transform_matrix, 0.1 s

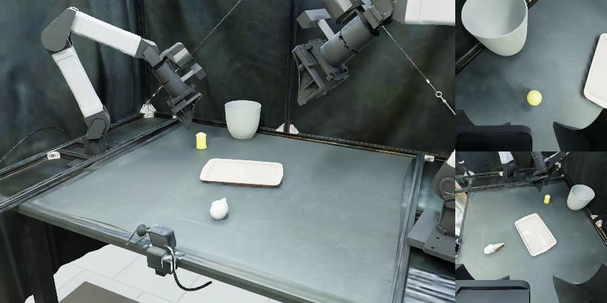R 49 -164 260, 12 73 -67, 99 -16 0, 74. L 195 292 87, 39 -39 -83, -72 -70 0, 73. Camera -835 -453 495, 81 46 -37, 50 -87 0
right matrix: 0.102 0.988 0.118 0.049 0.667 -0.156 0.729 -0.164 0.738 0.005 -0.675 0.260; gripper: 0.074
left matrix: 0.580 -0.716 0.389 0.195 -0.597 -0.698 -0.395 0.292 0.554 -0.004 -0.832 0.087; gripper: 0.073

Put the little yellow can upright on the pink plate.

right matrix: 0.102 0.988 0.118 0.049 0.667 -0.156 0.729 -0.164 0.738 0.004 -0.675 0.260
left matrix: 0.581 -0.715 0.388 0.199 -0.597 -0.699 -0.394 0.286 0.553 -0.003 -0.833 0.079
